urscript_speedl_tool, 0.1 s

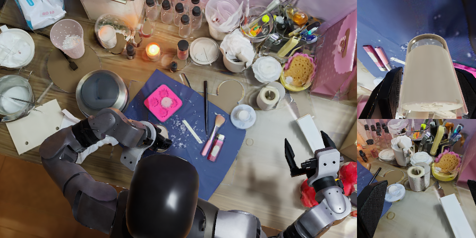R 292 1051 207, -22 28 93, 97 5 22, 82. L -48 1164 228, 38 92 10, -76 25 60, 50. Camera 1233, 0 97 24, 100 0 0

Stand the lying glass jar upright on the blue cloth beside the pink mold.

speedl(in_tool([0.000, 0.000, 0.000, 0.00, 0.00, 0.00]), a=5) # right
rq_move(0) # right
speedl(in_tool([0.019, -0.055, 0.039, -0.15, -0.18, 0.65]), a=5) # left
rq_move(229) # left
